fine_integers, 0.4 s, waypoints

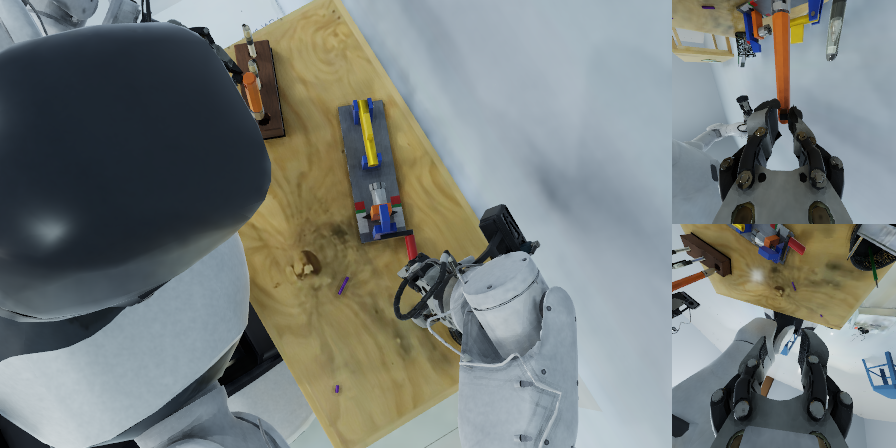R 289 -169 291, -18 33 -93, 8 -93 -35, 44. L 230 217 225, 60 -72 -35, 77 64 0, 10. Camera 155 -197 1359, 8 14 -99, 86 -51 0
28946,-16913,29084,-27777,-1502,2344,4373,23011,21693,22459,8371,17820,-5798,1010

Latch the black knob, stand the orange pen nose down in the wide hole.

28950,-16907,29089,-27762,-1501,2353,4412,23210,21697,22295,8271,17786,-5786,0
